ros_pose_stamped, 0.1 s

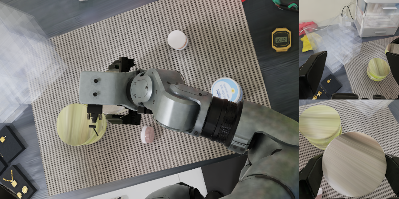R 238 58 75, 24 72 -66, 95 -32 0, 74. L 152 283 225, 90 -34 -27, -35 -94 3, 82. Camera 90 -226 771, 16 30 -94, -24 -91 -33
right_pose: {position: {x: 0.2376, y: 0.0576, z: 0.0750}, orientation: {x: -0.739, y: -0.531, z: -0.336, w: 0.243}}
right_gripper: {position: 0.0735}
left_pose: {position: {x: 0.1519, y: 0.2832, z: 0.2246}, orientation: {x: 0.785, y: -0.132, z: 0.593, w: 0.117}}
left_gripper: {position: 0.0818}

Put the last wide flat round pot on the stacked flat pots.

right_pose: {position: {x: 0.2226, y: 0.0760, z: 0.1046}, orientation: {x: -0.701, y: -0.579, z: -0.315, w: 0.272}}
right_gripper: {position: 0.0626}
left_pose: {position: {x: 0.1519, y: 0.2830, z: 0.2248}, orientation: {x: 0.785, y: -0.133, z: 0.593, w: 0.117}}
